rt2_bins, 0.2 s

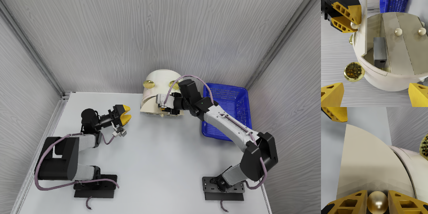R 330 -3 227, 35 71 -62, 90 -6 43, 21. L 297 164 184, 45 -89 -5, -1 5 -100, 70. Camera -103 18 930, 51 -1 -86, 2 -100 3

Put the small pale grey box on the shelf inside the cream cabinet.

0 130 128 123 127 93 129 215 128 128 128 128 128 128 65
